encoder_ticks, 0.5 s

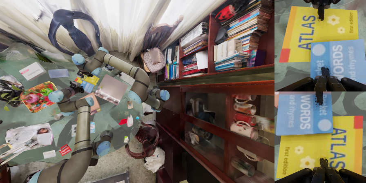R joints 122 -36 52 -107 -76 92, 667 109 45, -10 24 -97, 92 39 0, 0. L joints 74 -66 106 -142 -100 -138, 603 233 60, 10 -23 -97, -92 -40 0, 0. Camera 367 -52 996, -17 -16 -97, -59 -77 23
3440,1638,2642,836,1188,3094,0,2889,1299,3252,438,914,474,0

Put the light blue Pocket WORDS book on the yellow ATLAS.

3454,1625,2660,833,1188,3084,0,2892,1263,3302,419,918,454,0
